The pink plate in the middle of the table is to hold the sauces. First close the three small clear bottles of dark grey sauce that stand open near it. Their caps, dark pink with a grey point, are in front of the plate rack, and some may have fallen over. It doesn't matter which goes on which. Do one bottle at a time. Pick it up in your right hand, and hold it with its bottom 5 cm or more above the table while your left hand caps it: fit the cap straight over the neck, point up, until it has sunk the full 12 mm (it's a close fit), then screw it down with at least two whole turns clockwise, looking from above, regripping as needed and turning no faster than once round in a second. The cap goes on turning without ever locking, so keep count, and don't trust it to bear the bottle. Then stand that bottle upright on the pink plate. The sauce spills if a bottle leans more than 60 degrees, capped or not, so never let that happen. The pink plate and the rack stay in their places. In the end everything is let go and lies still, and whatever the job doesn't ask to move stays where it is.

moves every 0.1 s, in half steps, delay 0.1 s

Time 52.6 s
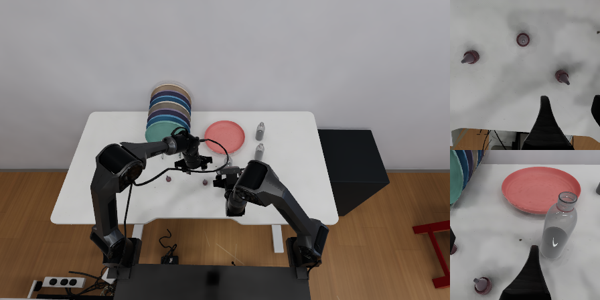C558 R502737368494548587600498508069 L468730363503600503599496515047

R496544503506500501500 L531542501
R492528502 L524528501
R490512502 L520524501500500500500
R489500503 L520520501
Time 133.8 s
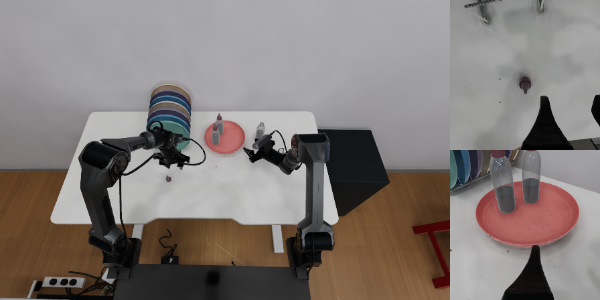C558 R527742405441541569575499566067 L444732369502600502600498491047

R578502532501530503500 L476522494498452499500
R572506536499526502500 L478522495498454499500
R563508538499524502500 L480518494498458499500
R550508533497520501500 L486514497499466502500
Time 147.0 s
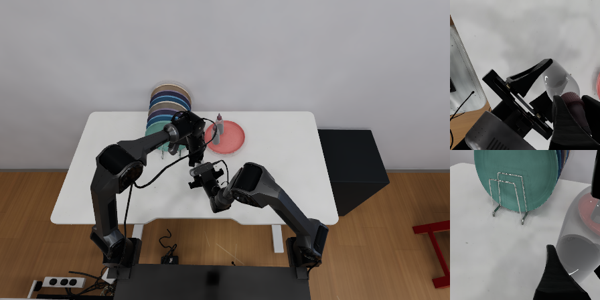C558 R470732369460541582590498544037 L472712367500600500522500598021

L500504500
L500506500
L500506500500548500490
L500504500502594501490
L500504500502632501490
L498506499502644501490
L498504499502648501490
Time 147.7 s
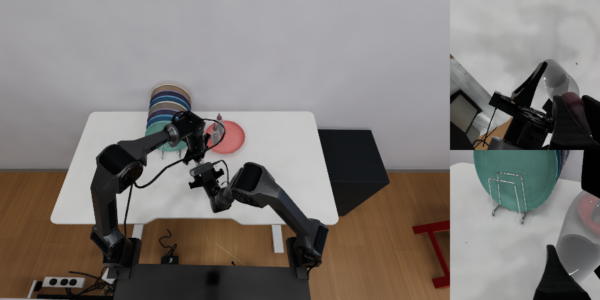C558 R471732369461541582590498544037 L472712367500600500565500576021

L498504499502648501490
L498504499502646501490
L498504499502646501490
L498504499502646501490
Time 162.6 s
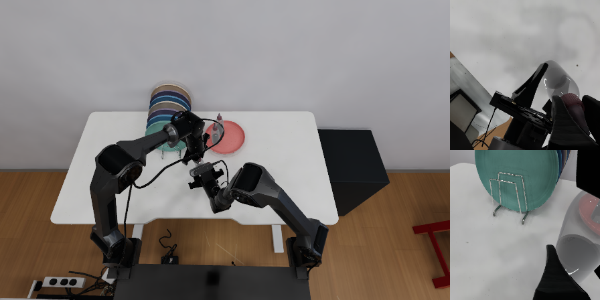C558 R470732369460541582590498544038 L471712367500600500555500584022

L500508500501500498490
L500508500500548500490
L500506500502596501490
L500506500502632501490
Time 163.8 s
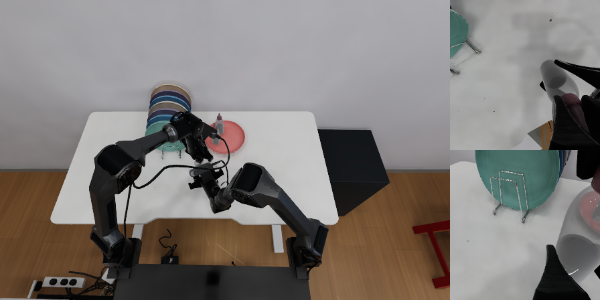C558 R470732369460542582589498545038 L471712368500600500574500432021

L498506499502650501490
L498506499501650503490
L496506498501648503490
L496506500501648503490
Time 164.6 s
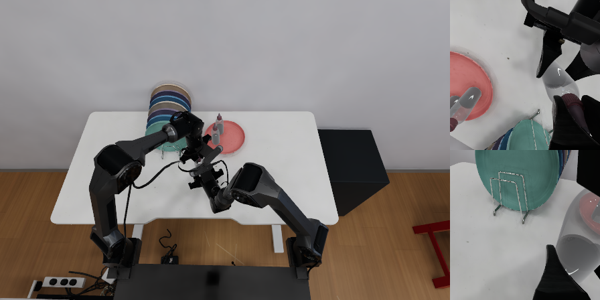C558 R470732369460541582590498545038 L472712368500600500426500433021

L498496504499554502514
L497490501499518502524
R499506497 L497484501497506501515
R499506497 L497454501500502500507
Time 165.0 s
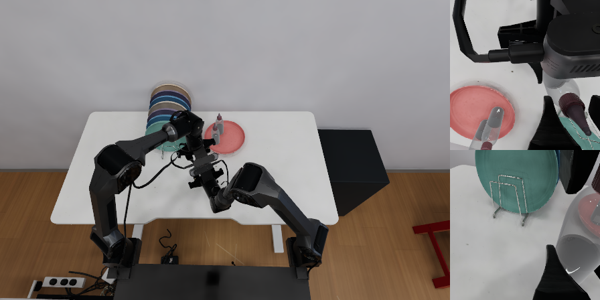C558 R470731369460540583590498544038 L472711368499600500408500461044

R501506498 L497424501504502497500
R501506498 L499392502513500489500
R499506497 L500374500523502483500
R499506497 L500410500517502484500
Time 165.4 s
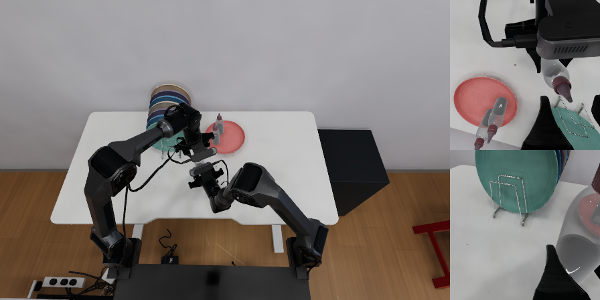C558 R470731369460540583590498544038 L472699369503600504408504460047

R501504498 L501452498509502491500
L502486496
L504496497
L504496497
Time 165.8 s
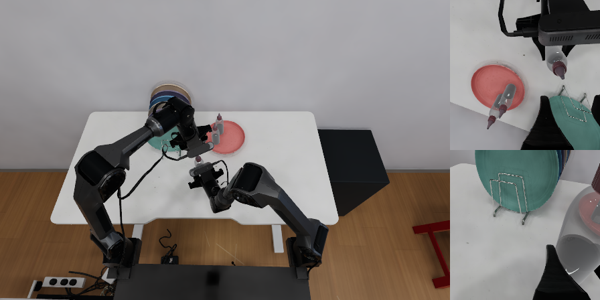C558 R470732369460541582590498544038 L472690369507599511409511461047

L502496496
L504498497
hold
hold
hold
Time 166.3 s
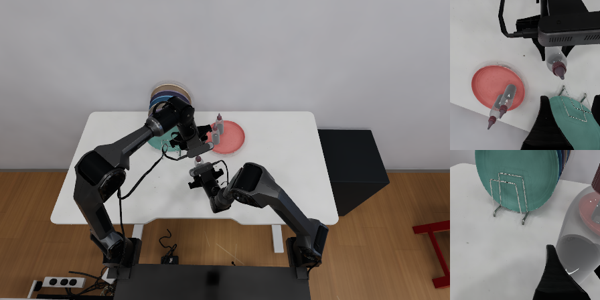C558 R470732369460541582590498544038 L472690369508599510408511461047

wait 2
R514502525
R530504550500502500490
R542506570
R546506575500504500490
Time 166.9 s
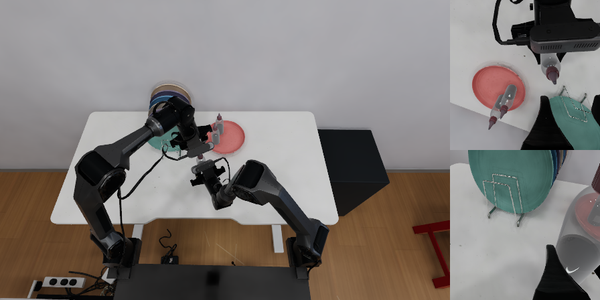C558 R473732374461541583590498544038 L472690369508599510408511462047

R543506573
R539508571
R538508573
R540512573500500500490
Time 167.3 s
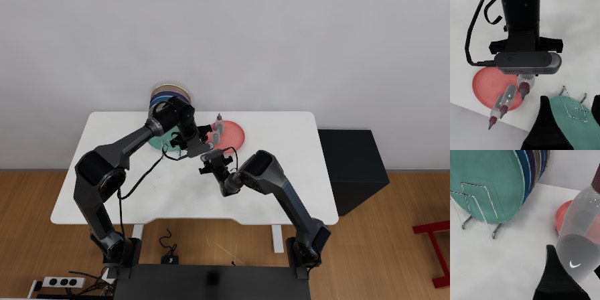C558 R481732386463541583591498542038 L472690369508599510408511462047

R541512572
R541514572498502499490
R541512572
R541512572
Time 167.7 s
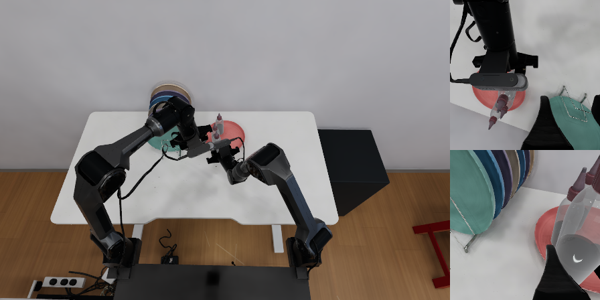C558 R488733399464541584592498540038 L472690369508599510408511462047

R541514572500500500490
R541514572
R541514572499502497490
R543512573
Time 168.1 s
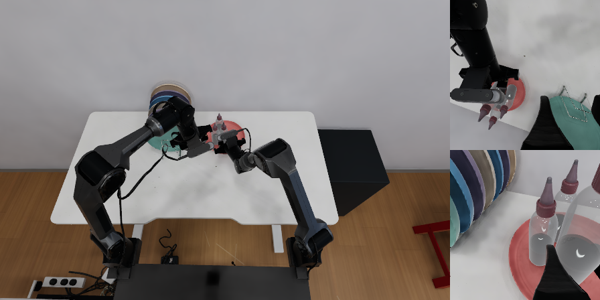C558 R496734411465540584592498539038 L472690369508599510408511462047

R541512572
R542514570500500500490
R528514545
R520526535
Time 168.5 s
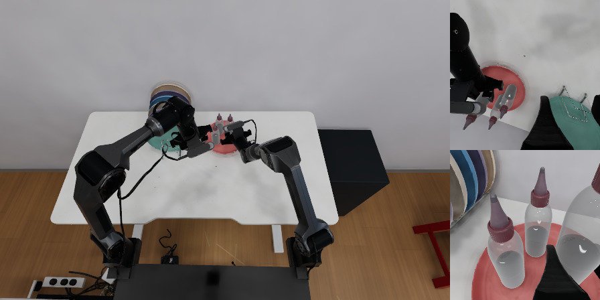C558 R503735423466540585593498538038 L472690369508599510408511462047

R515534531
R508530523
R508534515
R503532511
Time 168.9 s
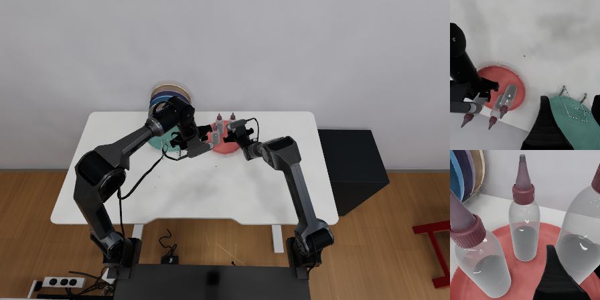C558 R505739427466541585592498538038 L472690369508599510408511462047

R501532507
R500524504
R500518504
R499514506
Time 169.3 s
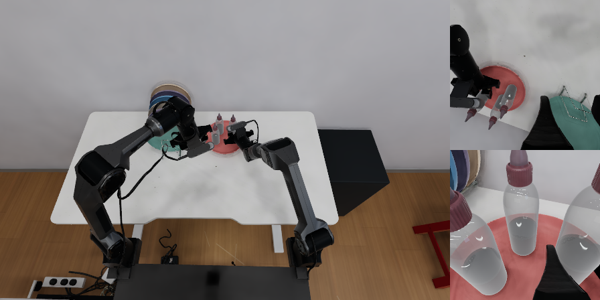C558 R506744428466542584592498538038 L472690369508599510408511462047

R499514506
R499516506
R500516504
R500512504
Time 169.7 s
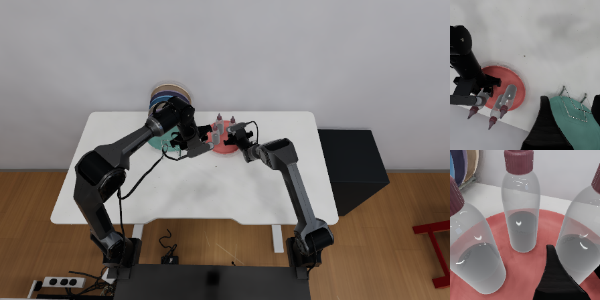C558 R505747428466542584592498538038 L472690369508599510408511462047

R500504504
R500498504
R500500504
R500500504
hold
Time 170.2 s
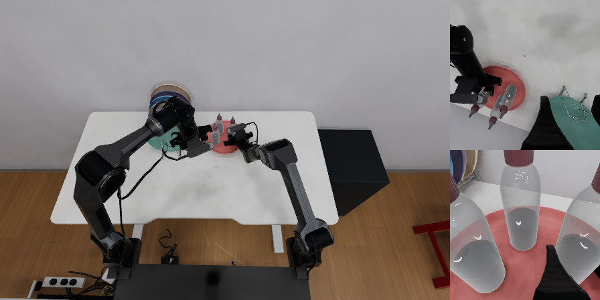C558 R505748428466542584592498538038 L472690369508599510408511462047

hold
hold
hold
hold
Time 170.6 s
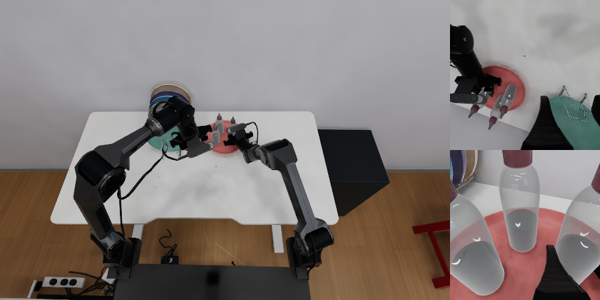C558 R505748429466541585592498538038 L472690369508599510408511462047

hold
R500500500500502500519
R500500500500502500519
R500500500500502500517
hold
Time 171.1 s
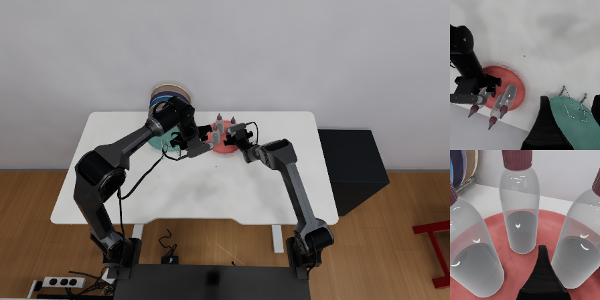C558 R505748429466540585592498538054 L472690369508599510408511462047

R499504497
R499504497
R499504497
R499502497
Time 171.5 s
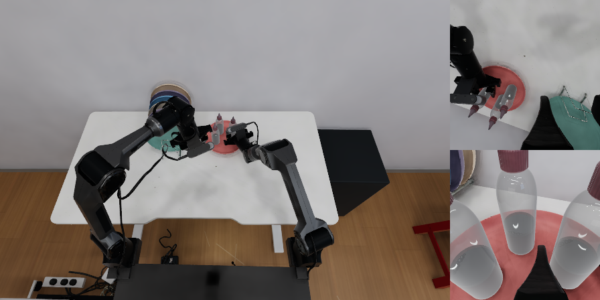C558 R506748429467540585593499537055 L472690369508599510408511462047

R499502497
R508490477
R515478456
R521464443
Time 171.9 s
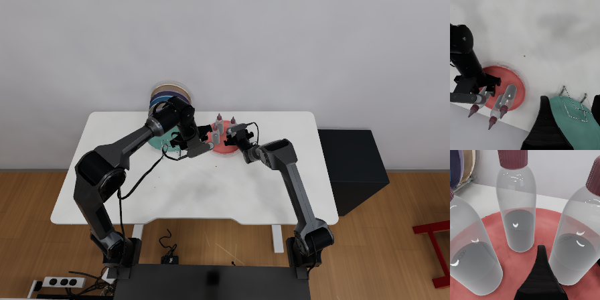C558 R507748427467541585593499537055 L472690369508599510408511462047

R521452443
R523446444
R524448442
R522450441
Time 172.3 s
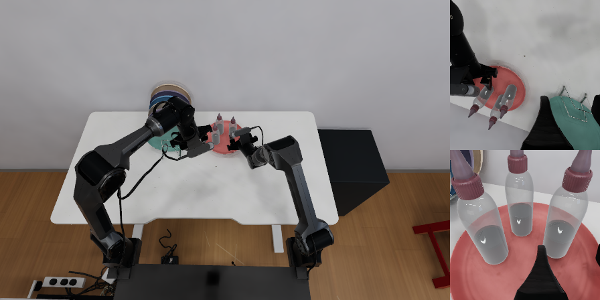C558 R510742418467542585593498537055 L472690369508599510408511462047

R522452441
R514464460
R509478480
R503488495
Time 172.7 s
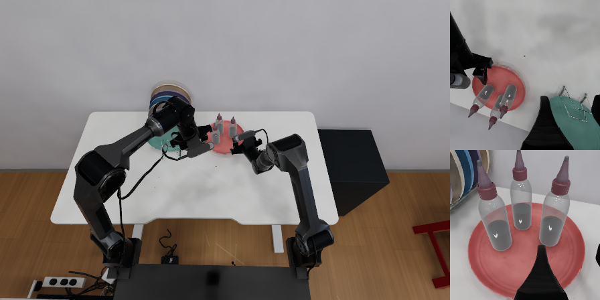C558 R513736410467541585593498537055 L472690369508599510408511462047

R502492496
R502492496
R502492496
R501494498
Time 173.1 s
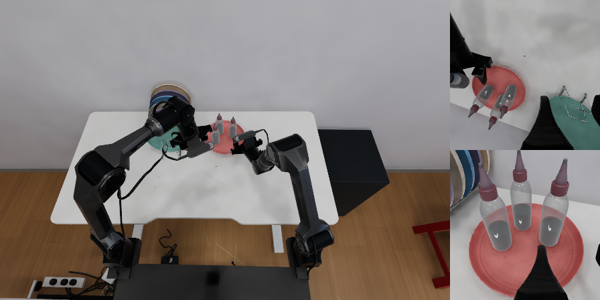C558 R513735409467541585593498537055 L472690369508599510408511462047

R500496500
hold
hold
hold
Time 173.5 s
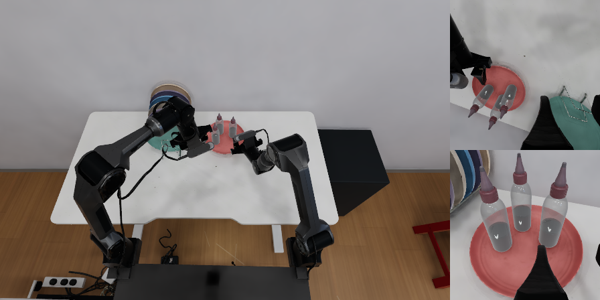C558 R514734409467541585593498537055 L472690369508599510408511462047

hold
hold
hold
hold
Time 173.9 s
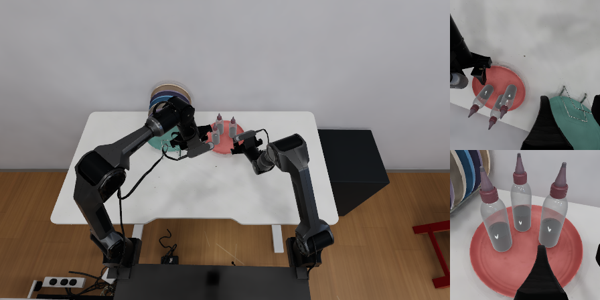C558 R514734409467541585593498537055 L472690369508599510408511462047

hold
hold
hold
hold
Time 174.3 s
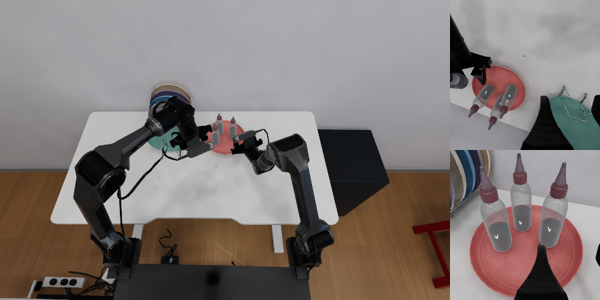C558 R514734409467541585593498537055 L472690369508599510408511462047

hold
hold
hold
hold
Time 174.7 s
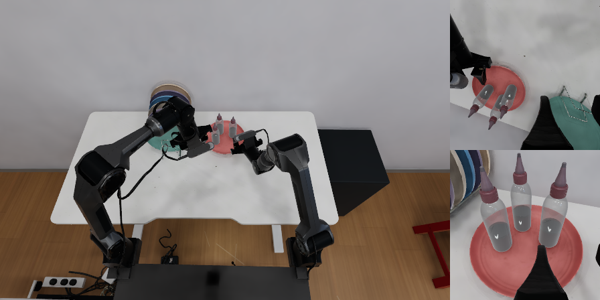C558 R514734409467541585593498537055 L472690369508599510408511462047

done
